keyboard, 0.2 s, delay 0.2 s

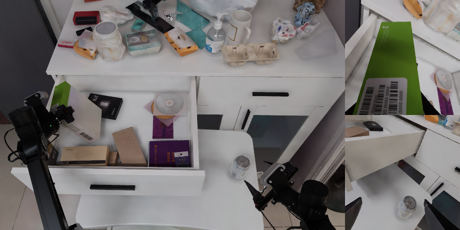R 265 797 351, -55 34 76, 75 -20 63, 88. L -365 734 545, 13 46 88, 87 -48 12, 49. Camera 1076, 0 81 59, 100 0 0

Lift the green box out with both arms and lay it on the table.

R> a37 r18 w31 i3 q2 l2 L> d18 f1 w5 k2 q2 l8 x43
